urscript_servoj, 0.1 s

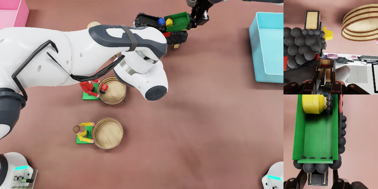R joints 9 39 20 -87 -1 126 -74, 633 -186 146, -4 19 -98, 98 18 0, 45. L joints -61 37 3 -103 88 126 45, 540 30 152, 89 15 -43, -17 99 0, 19. Camera -4 -1 896, 36 3 -93, 3 -100 -2
servoj([0.1618, 0.6747, 0.3440, -1.5217, -0.0169, 2.2071, -1.2921]) # right
rq_move(125) # right
servoj([-1.0606, 0.6492, 0.0580, -1.7913, 1.5416, 2.1948, 0.7887]) # left
rq_move(200) # left

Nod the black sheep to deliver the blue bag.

servoj([0.1708, 0.6676, 0.3321, -1.5269, -0.0265, 2.2029, -1.2849]) # right
rq_move(242) # right
servoj([-1.0692, 0.6705, 0.0636, -1.7672, 1.5409, 2.1871, 0.7907]) # left
rq_move(255) # left
